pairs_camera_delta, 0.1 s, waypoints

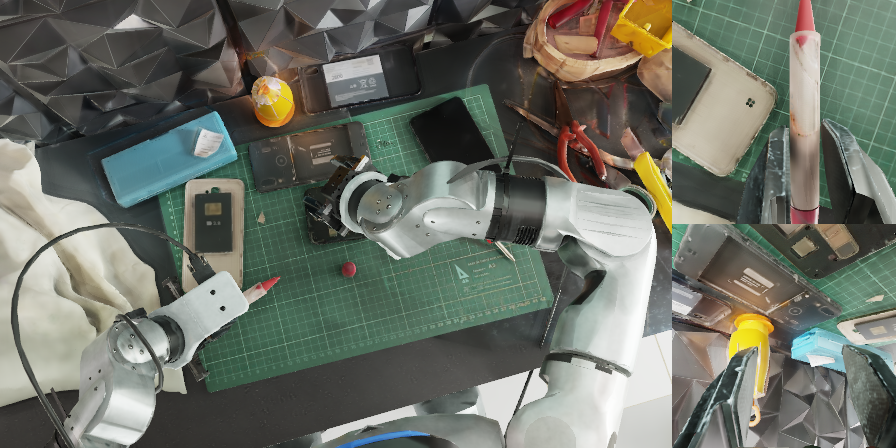R -14 -49 760, -44 -26 86, -60 80 -7, 47. L -132 104 776, 42 -12 90, 55 83 -14, 15. Camera 822, 0 -17 -99

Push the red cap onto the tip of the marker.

R: position x=+15 y=+33 z=+2 rotation rx=-2.8 ry=+1.6 rz=-6.9 grip=-10 | L: position x=+1 y=+0 z=+0 rotation rx=+0.1 ry=+0.6 rz=+0.2 grip=-15
